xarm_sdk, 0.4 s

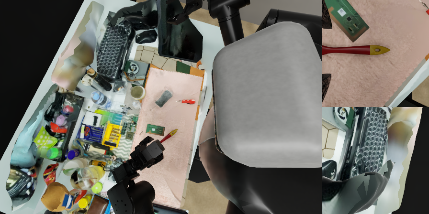R 376 -454 228, 76 29 -58, 37 -93 1, 92. L 216 112 69, -28 -41 -87, -82 57 -1, 62. Camera 208 84 866, 7 -19 -98, -94 -33 0
right.set_servo_cartesian([376.4, -453.5, 228.1, 179.2, -54.3, 22.1])
right.set_gripper_position(850)
left.set_servo_cartesian([216.5, 111.8, 68.7, -179.7, -30.0, -125.1])
left.set_gripper_position(574)

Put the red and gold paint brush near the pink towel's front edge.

left.set_servo_cartesian([214.6, 107.2, 52.1, -179.7, -29.9, -124.7])
left.set_gripper_position(346)
